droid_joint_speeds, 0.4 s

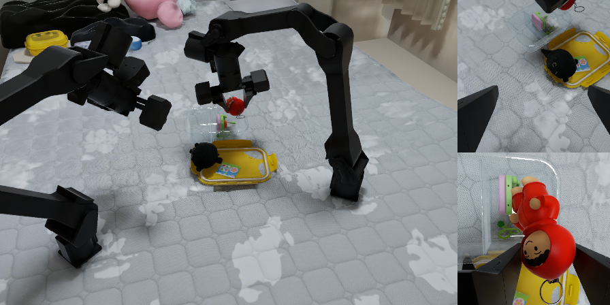R joints -11 106 87 -72 16 51, 285 -119 118, 18 -21 -96, -18 -97 18, 41. L joints 6 48 53 -52 -1 0, 164 126 216, 45 -50 -74, -75 -67 -1, 86. Camera -574 164 680, 75 -23 -62, -29 -96 0

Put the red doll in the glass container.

[-0.05, 0.26, 0.34, -0.26, -0.06, 0.38, 0.58, 0.00, 0.00, 0.00, 0.00, 0.00, 0.00, 0.00]
